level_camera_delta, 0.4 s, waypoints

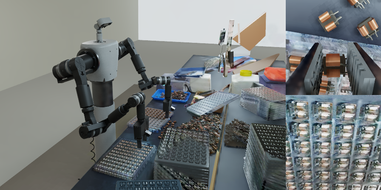R -4 777 1319, 3 100 -2, -35 -1 -94, 80. L 183 819 1779, 0 100 0, -27 0 -96, 20. Camera 874, 0 34 94, 100 0 0

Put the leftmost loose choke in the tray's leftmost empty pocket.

L473500481499521500494
